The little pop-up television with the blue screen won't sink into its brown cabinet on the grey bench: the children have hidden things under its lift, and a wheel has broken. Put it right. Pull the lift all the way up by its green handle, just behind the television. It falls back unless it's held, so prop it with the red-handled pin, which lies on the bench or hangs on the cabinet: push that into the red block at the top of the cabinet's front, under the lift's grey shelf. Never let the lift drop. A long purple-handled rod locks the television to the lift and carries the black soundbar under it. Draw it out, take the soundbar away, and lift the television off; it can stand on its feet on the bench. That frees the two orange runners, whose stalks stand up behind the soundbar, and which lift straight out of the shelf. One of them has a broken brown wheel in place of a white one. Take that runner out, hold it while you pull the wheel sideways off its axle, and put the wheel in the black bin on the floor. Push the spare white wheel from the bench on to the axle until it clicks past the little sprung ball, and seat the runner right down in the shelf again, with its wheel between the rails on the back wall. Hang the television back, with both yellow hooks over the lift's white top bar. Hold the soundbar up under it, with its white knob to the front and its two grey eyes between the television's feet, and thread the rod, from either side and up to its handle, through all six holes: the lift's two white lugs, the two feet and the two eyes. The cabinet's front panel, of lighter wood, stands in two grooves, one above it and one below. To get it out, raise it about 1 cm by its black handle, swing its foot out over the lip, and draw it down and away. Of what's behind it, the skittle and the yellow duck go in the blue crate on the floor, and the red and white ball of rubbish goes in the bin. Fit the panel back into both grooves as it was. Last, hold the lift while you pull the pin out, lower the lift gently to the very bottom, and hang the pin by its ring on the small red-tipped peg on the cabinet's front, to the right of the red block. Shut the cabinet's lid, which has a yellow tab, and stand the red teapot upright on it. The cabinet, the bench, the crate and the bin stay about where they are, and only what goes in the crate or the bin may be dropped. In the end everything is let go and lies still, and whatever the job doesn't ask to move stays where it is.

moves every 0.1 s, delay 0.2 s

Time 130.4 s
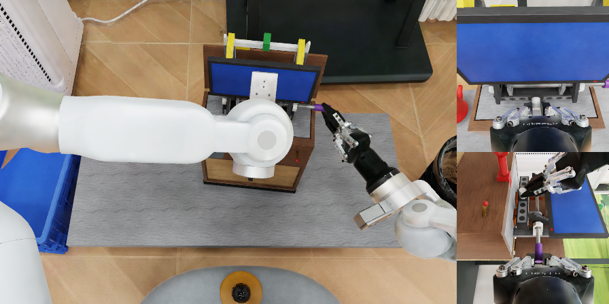C566 R543679355451499587501400500014e638619255 L509689354504582558600501492015e419602301

R492501500
R492501500
R492501500
R491501500
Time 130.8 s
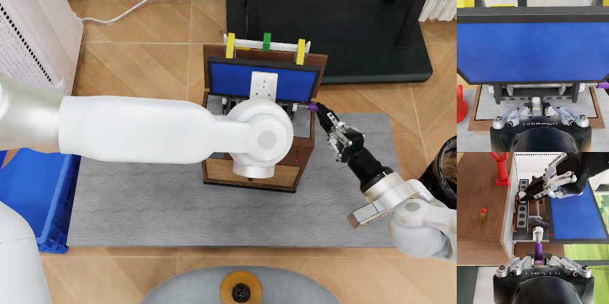C566 R541678356451499587501400500014e637619257 L509689354504582558600501492015e419602301

R491501500
R492501500
R492501500e499504503
R491501500
